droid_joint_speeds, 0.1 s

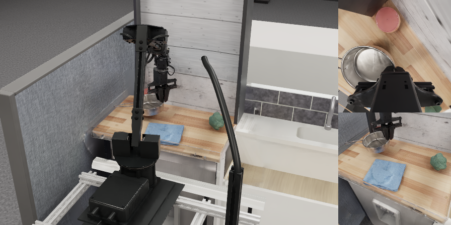R joints 15 29 -1 1 64 -37, 367 98 59, -1 -1 -100, 78 -62 0, 5. Camera -762 -407 678, 81 34 -48, 39 -92 0

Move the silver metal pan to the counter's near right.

[-0.20, -0.24, 0.39, 0.00, -0.16, -0.28, 1.00]
